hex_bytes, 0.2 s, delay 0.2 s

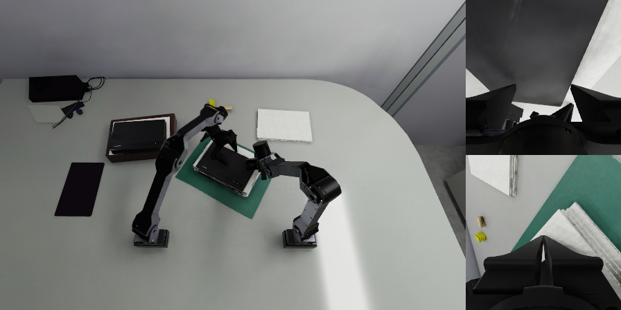R 123 959 547, -12 77 63, 14 64 -75, 0. L 3 949 544, 47 80 -36, 48 11 87, 85. Camera 1028, 1 86 50, 100 -1 0

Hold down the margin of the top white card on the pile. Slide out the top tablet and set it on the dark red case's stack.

7FE7EB7FF800800800FFF80577E8098127ED7F704F
